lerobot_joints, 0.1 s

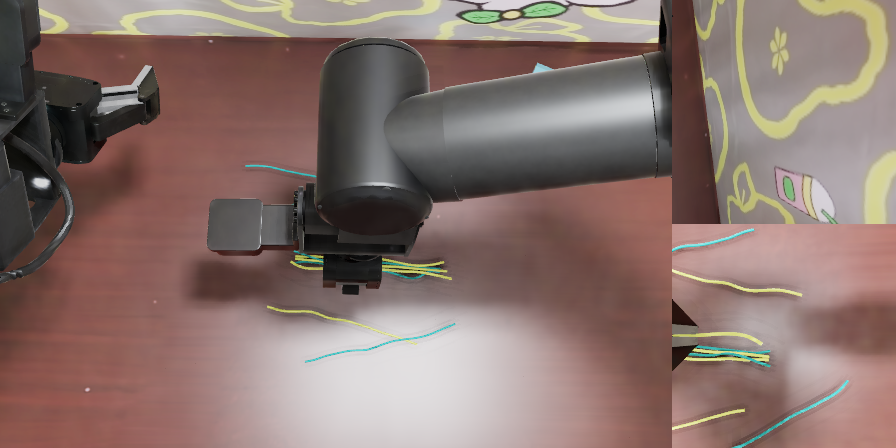R joints -84 -14 109 -102 -83 70 -8, 313 -13 57, 1 1 -100, 100 -1 1, 2. L joints -1 13 5 -142 26 83 8, 462 223 218, 81 -12 -58, -15 -99 0, 107. Camera 135 3 842, 27 0 -96, 2 -100 1
{"right_j1.pos": -84.0, "right_j2.pos": -14.2, "right_j3.pos": 109.2, "right_j4.pos": -102.0, "right_j5.pos": -82.8, "right_j6.pos": 69.9, "right_j7.pos": -8.2, "right_grip.pos": 2, "left_j1.pos": -1.3, "left_j2.pos": 13.1, "left_j3.pos": 4.9, "left_j4.pos": -142.0, "left_j5.pos": 26.0, "left_j6.pos": 83.4, "left_j7.pos": 8.4, "left_grip.pos": 100}

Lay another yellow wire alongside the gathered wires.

{"right_j1.pos": -82.6, "right_j2.pos": -12.6, "right_j3.pos": 112.1, "right_j4.pos": -97.3, "right_j5.pos": -77.8, "right_j6.pos": 66.9, "right_j7.pos": -3.6, "right_grip.pos": 0, "left_j1.pos": -1.3, "left_j2.pos": 13.1, "left_j3.pos": 4.9, "left_j4.pos": -142.0, "left_j5.pos": 26.0, "left_j6.pos": 83.4, "left_j7.pos": 8.4, "left_grip.pos": 100}
